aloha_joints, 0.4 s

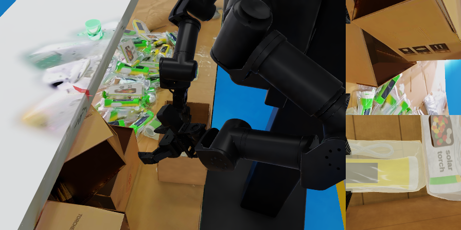R joints -50 -4 109 -86 -46 60 -3, 186 74 34, -2 17 -99, 99 12 0, 47. L joints 70 23 13 -140 20 12 2, 239 276 256, 81 -13 -58, -16 -99 0, 95. Camera -46 796 1082, 21 -61 -76, -94 -33 0
[1.214, 0.400, 0.226, -2.450, 0.357, 0.215, 0.033, 1.00, -0.866, -0.072, 1.904, -1.503, -0.800, 1.049, -0.045, 0.50]

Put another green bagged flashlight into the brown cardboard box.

[1.214, 0.400, 0.226, -2.450, 0.357, 0.215, 0.033, 1.00, -0.887, -0.152, 1.723, -1.787, -0.890, 1.318, -0.127, 0.56]
